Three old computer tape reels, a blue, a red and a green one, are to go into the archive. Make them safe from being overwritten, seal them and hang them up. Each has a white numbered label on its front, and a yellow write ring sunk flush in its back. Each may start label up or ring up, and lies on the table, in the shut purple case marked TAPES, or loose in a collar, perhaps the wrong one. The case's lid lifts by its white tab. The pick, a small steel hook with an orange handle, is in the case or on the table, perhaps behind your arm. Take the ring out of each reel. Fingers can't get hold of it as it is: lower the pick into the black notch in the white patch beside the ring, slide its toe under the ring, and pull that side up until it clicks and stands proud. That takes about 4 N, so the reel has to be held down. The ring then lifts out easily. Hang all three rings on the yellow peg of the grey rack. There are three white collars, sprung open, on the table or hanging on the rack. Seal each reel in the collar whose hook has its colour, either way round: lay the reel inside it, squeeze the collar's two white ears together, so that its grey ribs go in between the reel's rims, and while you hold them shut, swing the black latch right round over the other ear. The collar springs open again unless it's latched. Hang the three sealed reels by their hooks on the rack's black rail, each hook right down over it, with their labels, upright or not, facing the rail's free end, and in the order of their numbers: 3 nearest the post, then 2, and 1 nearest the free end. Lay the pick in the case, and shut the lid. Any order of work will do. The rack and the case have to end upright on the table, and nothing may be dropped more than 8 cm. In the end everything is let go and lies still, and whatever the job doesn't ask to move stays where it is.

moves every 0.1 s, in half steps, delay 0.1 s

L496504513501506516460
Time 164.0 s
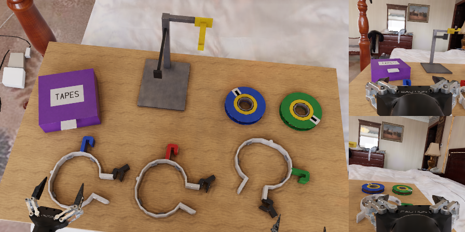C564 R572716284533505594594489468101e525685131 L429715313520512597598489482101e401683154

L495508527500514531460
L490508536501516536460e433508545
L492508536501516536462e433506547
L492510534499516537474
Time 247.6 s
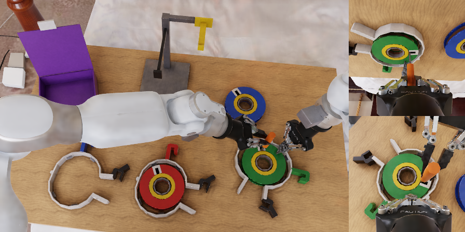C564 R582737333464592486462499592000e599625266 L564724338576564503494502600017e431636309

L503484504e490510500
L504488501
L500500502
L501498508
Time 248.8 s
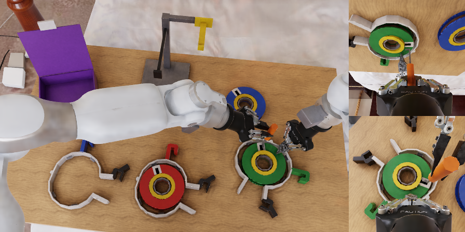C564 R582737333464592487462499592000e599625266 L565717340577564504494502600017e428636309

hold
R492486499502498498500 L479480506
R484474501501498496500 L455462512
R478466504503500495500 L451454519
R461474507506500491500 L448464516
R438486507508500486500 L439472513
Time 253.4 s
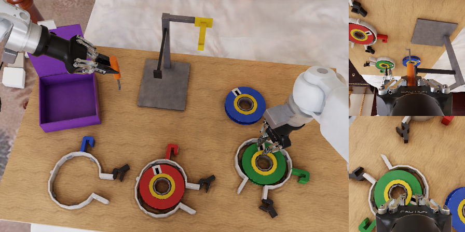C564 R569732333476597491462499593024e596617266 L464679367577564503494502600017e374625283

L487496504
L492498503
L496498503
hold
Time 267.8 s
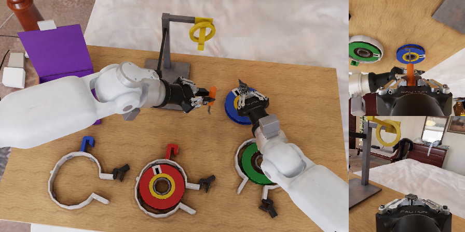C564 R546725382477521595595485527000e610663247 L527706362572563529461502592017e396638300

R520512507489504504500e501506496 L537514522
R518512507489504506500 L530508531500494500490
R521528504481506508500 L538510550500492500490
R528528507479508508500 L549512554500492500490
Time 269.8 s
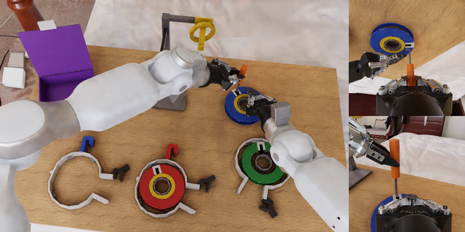C564 R554738383480543588598500522000e608666249 L550716386567564538450502586017e428646309

hold
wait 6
R500502500 L500506500
R500504502498502502500 L500510502502498498490
R500506502 L500512502
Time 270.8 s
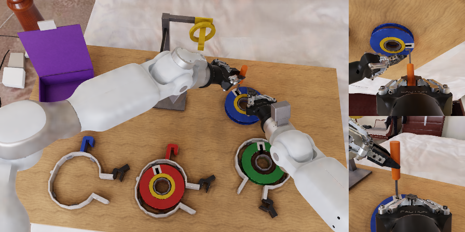C564 R554738384480543588598500521000e608666249 L550717387567563538449502586017e428647309

R502508502 L498512502
R502512500 L498504502
R502514498
R500514498
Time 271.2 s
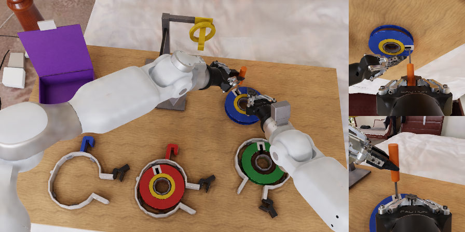C564 R554739384481543588598501521000e608666249 L550719387568563539449502586017e429648309

R500516498
R500516498
R500514498
R502518498
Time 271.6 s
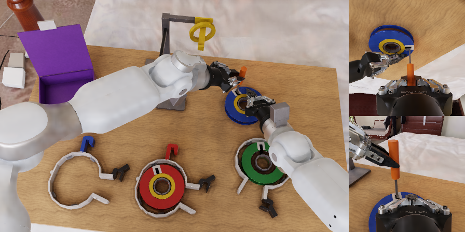C564 R554741384481542589598501521000e607667250 L550719387568563539449502586017e429648309

R501524496
R501526494
R502526489
R500500500500500500500
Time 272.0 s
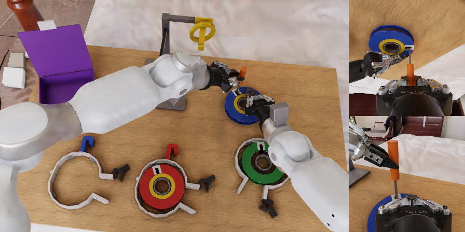C564 R554741385481541589598501521000e606668250 L550719387568563539449502586017e429648309

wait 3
L500502500
L500504500
L500508500
L500514500
L500516502
L500518500
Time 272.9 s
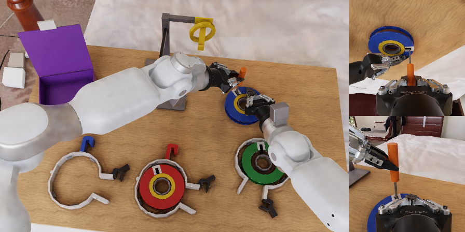C564 R554741386481541589598501521000e606668250 L550721387568563539449502586017e429649309

L500516500
L500518498
L502516500
L502516500
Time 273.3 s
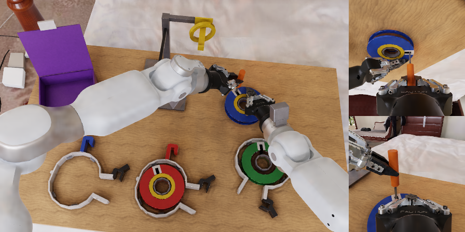C564 R554741386481541589598501521000e606668250 L550724387568563539449502586017e429651309

L500510500
L500500500
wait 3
L503500495
L504500491
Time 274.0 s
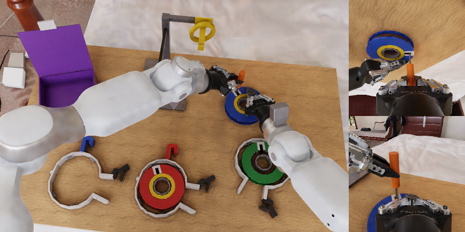C564 R554741386481541589598501521000e606668250 L550724387568562539449502586017e430651309

L508500486
L509500484
L506494491
L503490495
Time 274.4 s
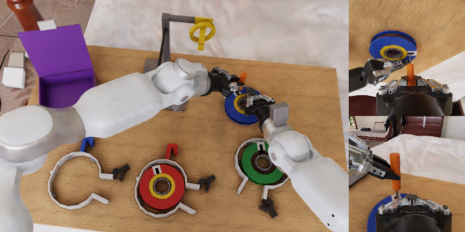C564 R554741386481541589598501521000e606668250 L552724385567563539449502586017e430651309

L500488500
L500484502
L500484502
L502482502e494506499
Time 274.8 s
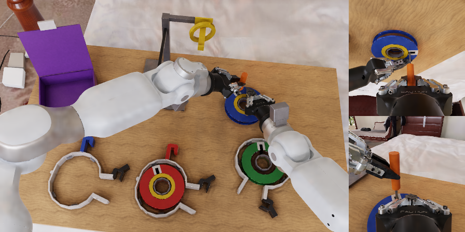C564 R554741386481541589598501521000e606668250 L551723384567563538449502586017e429650309

L503484504e494506499
L505488503
L499496506
L496496511
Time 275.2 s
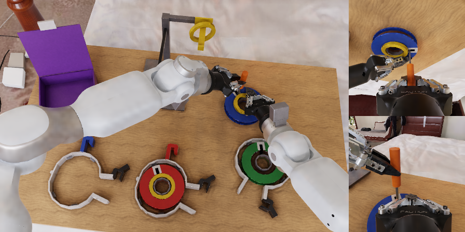C564 R553741385480541589598501521000e606668250 L551722385567563539449502586017e429651309

L493496516
L495496515
L498478509
L501458504
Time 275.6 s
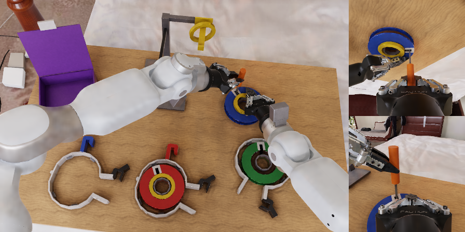C564 R553741385480541589598501521000e606668250 L550721387567563538449502586017e429651309

L502464502
L502482502
L500498500
hold
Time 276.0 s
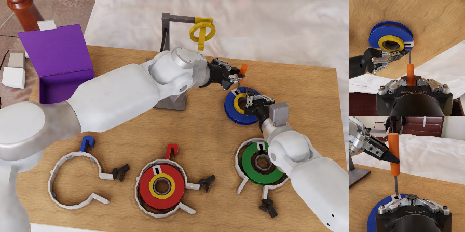C564 R553741385480541589598501521000e606668250 L550717387568563539449502586017e428648309

hold
R500490498498502500500 L478498480500502498490
R497478496494504499500 L459496457
R495468497492506499500 L451496446502504500490
R490468502 L478492459502506500490
R486472503496506503500 L477494462500506500490
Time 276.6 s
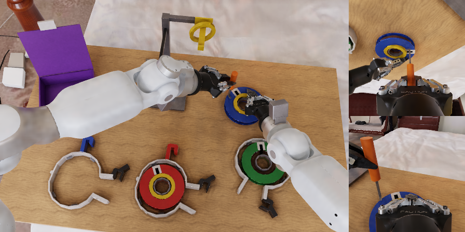C564 R554739384484546587598502517000e607666250 L543716380568562538450502587017e416648307

R489482498488510502500 L461494452500506500490
R482474499486510503500 L449498446
R483474505494506501500 L473498464
R482476503494506501525 L476496460500506498490
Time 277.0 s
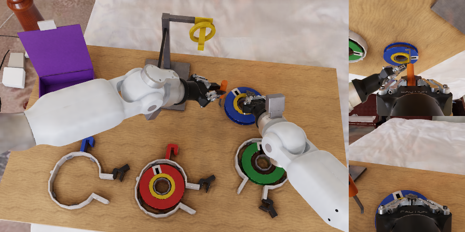C564 R552738382490555583599504510000e607665252 L535716372569563536452502588017e406646304

R485482497488512500525 L463494452502506500490
R477476498486512501520 L449498446500506500490
R478480502492504503506 L475498462
R484480503492506503500 L471496465500504500490
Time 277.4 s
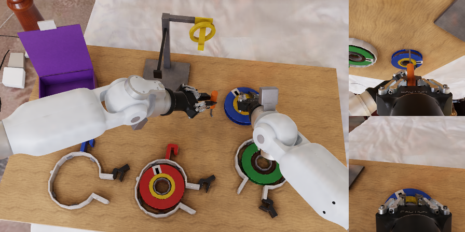C564 R550737380496563578600504502023e604664255 L527715364571562534455502589017e396645300

R491484498488512500500 L461494452502506500490
R484480501486512501500 L451496444
R487482504492506501500 L473500462
R491482506494508501500 L475496462500506500490
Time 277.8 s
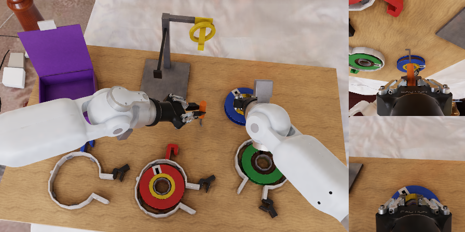C564 R548737379501571571600504495024e602663259 L519715355571562532457502590017e387644295

R494484499488512500500 L461494454500506500490
R484482499486512501500e478468537 L449496446500506500490e443506456
R489482506492508501500e487462527 L473498462e466510472
R495480507494508499500 L475498462
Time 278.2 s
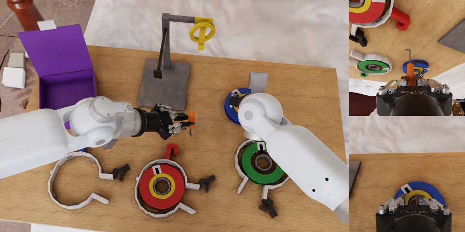C564 R546736377505578562599504487024e598661264 L511714347572562530461501592017e378644288

R496484499488512500500 L463496452500504500490
R486482499486512501500 L451498444500506500490
R491482508494508501500e482470526 L473498464
R491482508492510501500e480464526 L473496464500504498490
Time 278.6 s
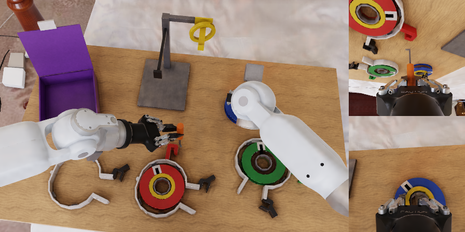C564 R544735376510584554598502480024e594658268 L504714339573562528463502593017e370644280

R496484501486512499500 L461494452502506500490
R488482502488512500500 L454498449
R493486505494508501500 L475496464
R496486509e492472512 L480498469500504498490
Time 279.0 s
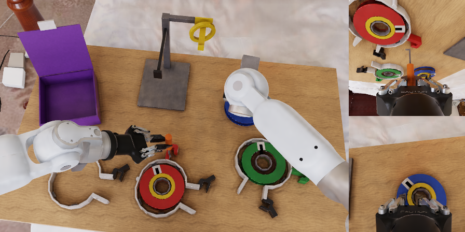C564 R543735375514589544596499472024e590653273 L496713331574562527465501594017e364643272

R498486509e498466509 L476498470
R500484510 L475500474
R497488507 L484498477500504500490
R495488507 L489496482
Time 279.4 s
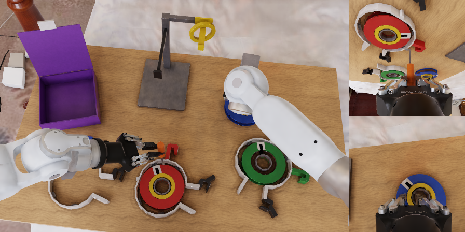C564 R543734375514589543596499472024e589649275 L492713326574562525467501594017e360643266

R497492505e497476507 L490498488
R498494502e497472507 L492498487e491508483
R500494502 L491500485
L492498487
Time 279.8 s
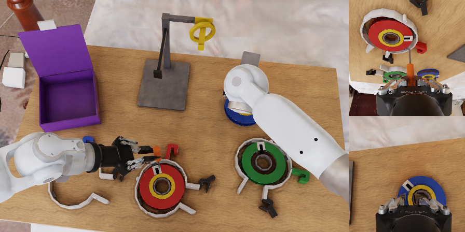C564 R543733376514589544596499471024e589647275 L489712323575562525468501595017e358643263

L492498487
Re497480505 L497500492
Re497480505 L499500496
hold
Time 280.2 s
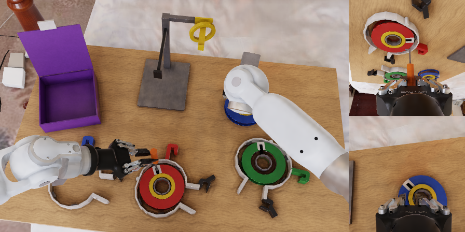C564 R542733376514589544596499471024e589646275 L488712322575562525467501595017e357643260

hold
hold
hold
hold
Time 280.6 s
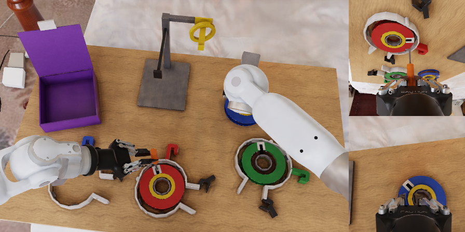C564 R542733376514589544596499471024e589645275 L488712321575562525468501595017e357643260

R499504496
R497510492
R499510492
R503514493
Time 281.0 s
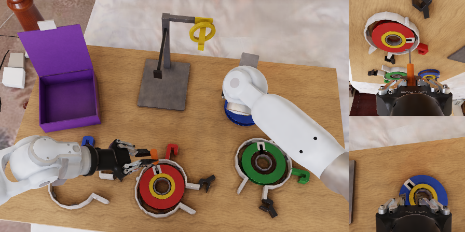C564 R542733375513589544596500472024e589645275 L488712321575562525468501595017e357643260

R506516497e496490503
R504514497e495486505
R504508501
R505510503
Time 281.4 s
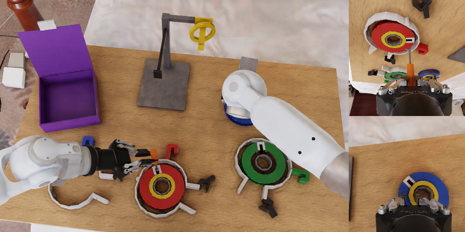C564 R541736374513589544596500472024e588644276 L488712321575562525468501595017e357643260

R504510501
R506514499
R504516499
R504516499e493494505
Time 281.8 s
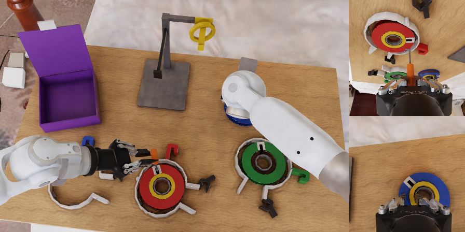C564 R542737375513588545596500472024e588644276 L488712321575562525468501595017e357643260

R500500500500500500500
R500500500
hold
hold
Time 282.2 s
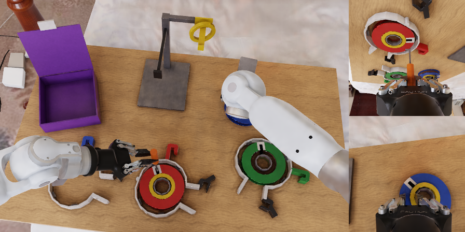C564 R541737376513588545596500472024e587642276 L488712321575562525468501595017e357643260

hold
R504500499
R502500500500500500476
R502500500500500500476
R502500500500500500485
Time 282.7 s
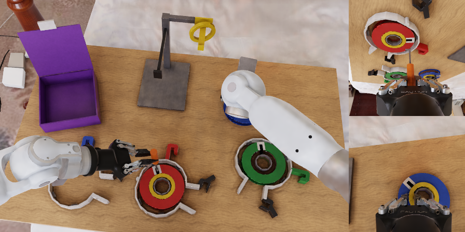C564 R541737376513588545596500472013e587642277 L488712321575562525468501595017e357643260

R502500500500500500490
R500500500500500500490
R500500500500500500490
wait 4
R500480500
R500462500
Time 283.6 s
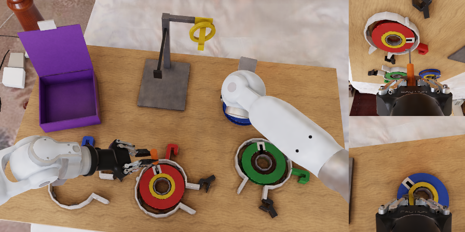C564 R541737375513588545596500472011e588642276 L488712321575562525468501595017e357643260

R489430504512498500490
R476414502524494498490
R463428499532488496490
R455450496536484495490
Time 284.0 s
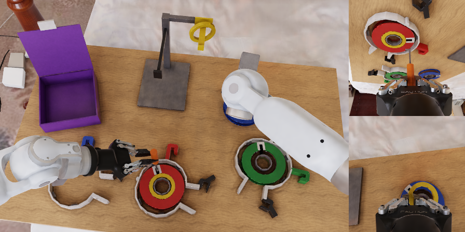C564 R540724376514582555596501474011e592637273 L488712321575562525468501595017e357643260

R453464490536484495490
R453466488534486498490
R453468488534486498490e523526480
R455468490536486495490e517530483
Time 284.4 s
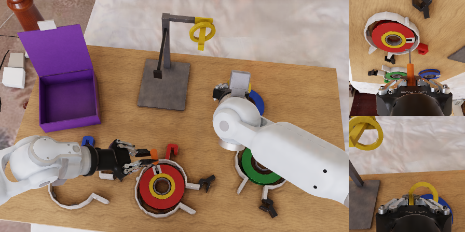C564 R533715376510563577599504484011e598637269 L488712321575562525468501595017e357643260

R455470488534486496490
R455468490534486496490
R457470490536488495490
R459470489535490493490
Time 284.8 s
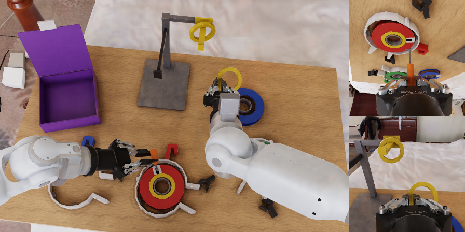C564 R525708376504539592600503494011e600642266 L488712321575562525468501595017e357643260

R457472490533490494490
R456468492535490493490e489538506
R458470491535490493490e487542506
R458472493534490496490
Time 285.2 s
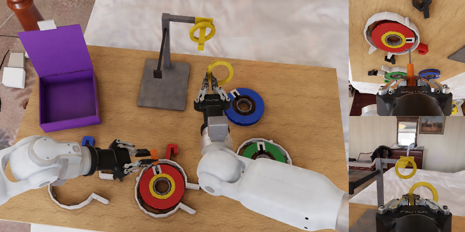C564 R518701375499512599600498502010e598647268 L488712321575562525468501595017e357643260

R461468497535492493490
R463468497537494493490
R463470497535492493490
R463470499535492492490e476554504
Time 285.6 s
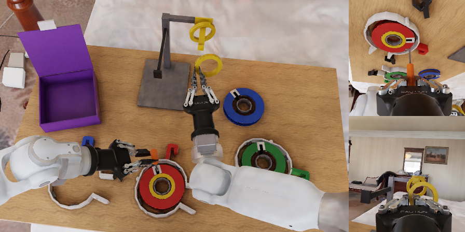C564 R510694375492484598599492507010e593654271 L488712321575562525468501595017e357643260

R465466498537494493490e476564500
R469470498536496495490
R482484501520498496490
R497500505e495518497
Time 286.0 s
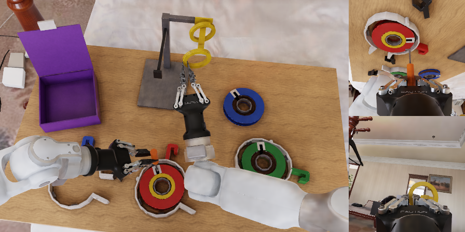C564 R503688376486460591599485509010e588662272 L488712321575562525468501595017e357643260

Re503514493
hold
hold
hold
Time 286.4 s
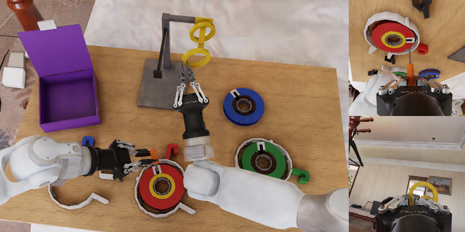C564 R503688376486460590598485508010e587664272 L488712321575562525468501595017e357643260

R505500530
R509500559
R511494549e489524498
R511492547e491532494
R516504552
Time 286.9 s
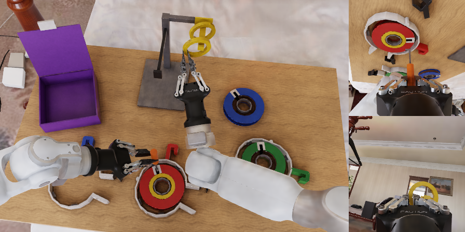C564 R504687385485459590598484509010e585666272 L488712321575562525468501595017e357643260

R517500550502502502490
R511504539
R508510531e483532495
R507512525e486536490
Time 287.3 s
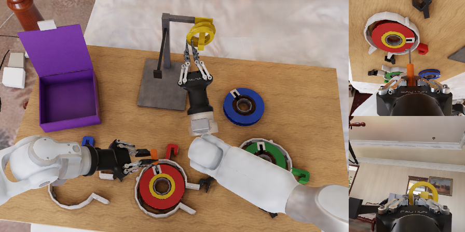C564 R506688393485459590598484509010e582669273 L488712321575562525468501595017e357643260

R510510523
R504504513
R501506506
R500512502e494528489
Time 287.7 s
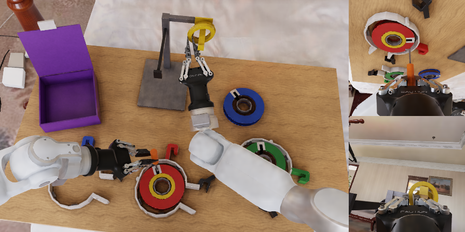C564 R507690397486459590598484508010e580673272 L488712321575562525468501595017e357643260

R500516500e493534485
R504520499
R500516502
R498508500
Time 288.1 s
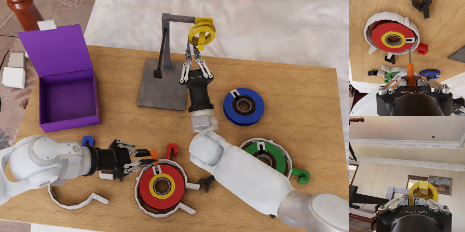C564 R507693397486459590598485508010e580678270 L488712321575562525468501595017e357643260

Re497512494
R498500498500500502514e497510494
R502502500498502502513
R500500500500502500511
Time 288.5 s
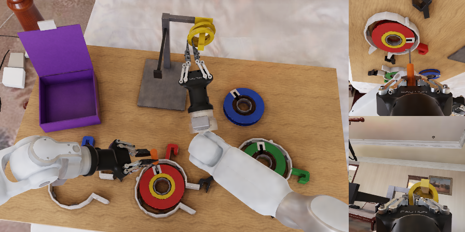C564 R507693397486459590599485508015e579679270 L488712321575562525468501595017e357643260

hold
hold
hold
hold
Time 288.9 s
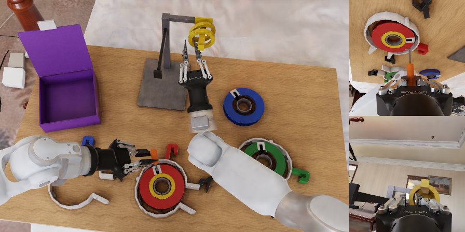C564 R506693397487459590599485508022e579679270 L488712321575562525468501595017e357643260

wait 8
R497500470 L500512500500502500490
R493500440 L500524498
R486504425 L500534498
R487502450e524522467 L500524500
R487512450491490498500e539514458 L500510502
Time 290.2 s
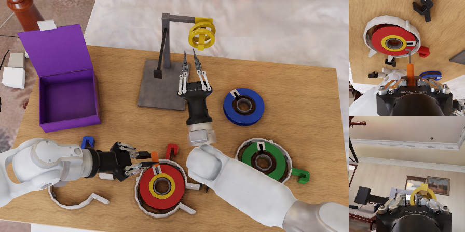C564 R506693387487458590599484507022e584679266 L488716321575561524469501595017e357644261

R491520439484486493500 L498502502
R493518440484486493500
R484522446480480491500
R482528448475476486500
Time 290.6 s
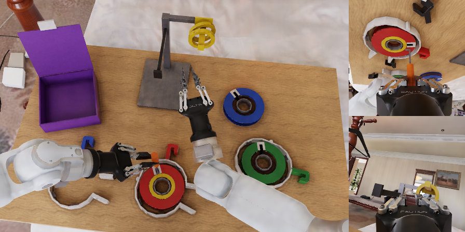C564 R505697377479467592597481515022e592680259 L488717321575562524469501595017e357644261

R488528447475476484477
R484528446475474484477e553462456
R486528446475474484486e549464456
R491526449475476484500
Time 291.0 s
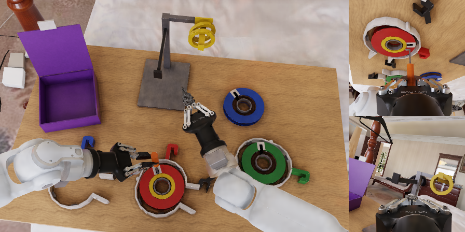C564 R503706363458491590589475539000e605670250 L488717321575562524469501595017e357644261

R488526447475476484500
R488528447475476484500
R488530447474476482500
R489528449474478482500
